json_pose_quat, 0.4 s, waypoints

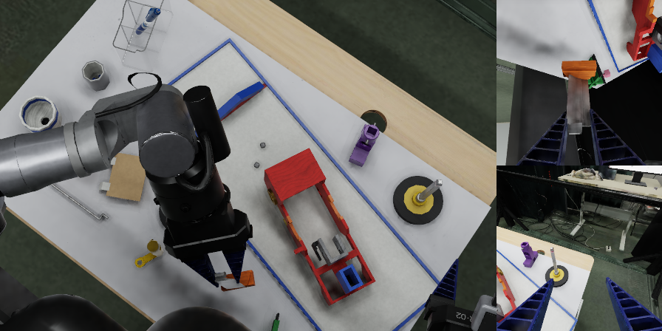R 410 -209 222, 88 30 -38, 35 -93 8, 72. L 199 77 155, -29 -54 -79, 71 -68 20, 30. Camera 146 -2 1197, 19 14 -97, 59 -81 0
{"right": {"position": [0.410, -0.209, 0.222], "rotation": [0.067, -0.812, -0.170, -0.554], "gripper": 0.072}, "left": {"position": [0.199, 0.077, 0.155], "rotation": [0.208, 0.882, 0.343, -0.247], "gripper": 0.030}}

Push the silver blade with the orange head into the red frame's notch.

{"right": {"position": [0.367, -0.174, 0.245], "rotation": [0.125, -0.682, -0.307, -0.652]}, "left": {"position": [0.214, 0.057, 0.226], "rotation": [0.405, 0.835, 0.280, -0.246], "gripper": 0.000}}
